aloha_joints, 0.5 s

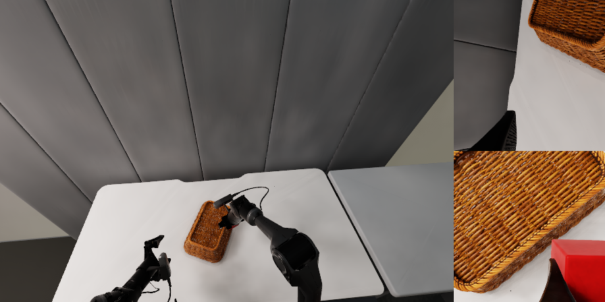R joints 27 109 -75 -2 46 1, 372 -102 134, 25 12 -96, 45 -89 0, 41. L joints -37 71 -8 -23 -37 85, 260 168 163, 81 -34 -48, -55 -14 -82, 99. Camera -62 -65 1009, 70 -4 -71, -6 -100 -1
[-0.638, 1.247, -0.138, -0.409, -0.652, 1.489, 0.99, 0.472, 1.907, -1.311, -0.039, 0.808, 0.023, 0.41]

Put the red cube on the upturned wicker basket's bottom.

[-0.638, 1.247, -0.138, -0.409, -0.648, 1.489, 1.00, 0.606, 2.187, -1.654, -0.026, 0.878, 0.004, 0.00]
